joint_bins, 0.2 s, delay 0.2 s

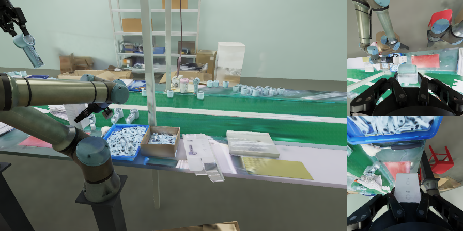R joints 59 -125 142 -75 -45 -131, 265 -87 203, 4 80 -60, -100 5 0, 69. L joints 49 -108 71 -67 -108 -37, 293 120 593, -4 -37 -93, 8 92 -37, 61. Camera -525 -686 678, 87 12 -47, 14 -99 0

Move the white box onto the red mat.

128 129 128 127 128 128 140 128 128 128 128 128 128 115
